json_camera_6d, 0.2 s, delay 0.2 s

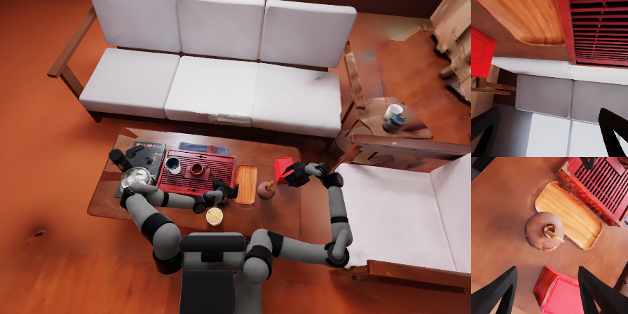R 245 106 1171, -56 40 72, -46 -88 12, 55. L -30 136 1296, 36 -37 86, -92 -27 27, 89. Camera 1374, 2 -47 -88
{"right": {"position": [0.245, 0.106, 1.171], "rotation": [-0.685, 0.266, -0.678, -0.462, -0.878, 0.122], "gripper": 0.055}, "left": {"position": [-0.030, 0.136, 1.296], "rotation": [-0.132, 0.886, 0.444, -0.924, -0.272, 0.269], "gripper": 0.089}}

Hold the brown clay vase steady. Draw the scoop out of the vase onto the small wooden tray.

{"right": {"position": [0.261, 0.105, 1.216], "rotation": [-0.601, -0.135, -0.788, -0.245, -0.907, 0.343], "gripper": 0.055}, "left": {"position": [0.074, 0.185, 1.285], "rotation": [-0.232, 0.749, 0.621, -0.794, -0.515, 0.324], "gripper": 0.090}}
